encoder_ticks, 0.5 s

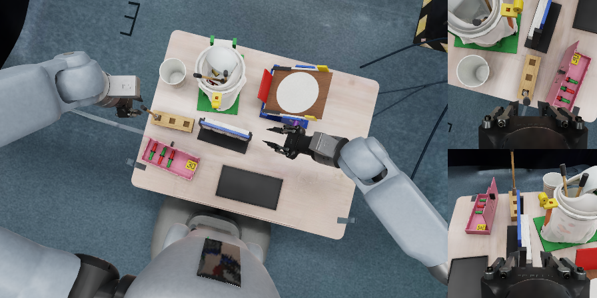R joints -6 28 -47 109 37 -24 -39, 384 -67 221, 7 67 -74, 100 -9 1, 34. L joints -87 -44 148 -114 -65 21 32, 367 306 261, 4 -13 -99, -97 -25 0, 31. Camera 273 36 1138, 4 1 -100, 26 -97 0
1975,2366,1514,3293,2473,1778,1602,34,1064,1549,3729,751,1309,2291,2415,31

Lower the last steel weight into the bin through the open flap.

1975,2366,1514,3293,2473,1778,1602,34,1102,1552,3717,760,1308,2289,2390,32
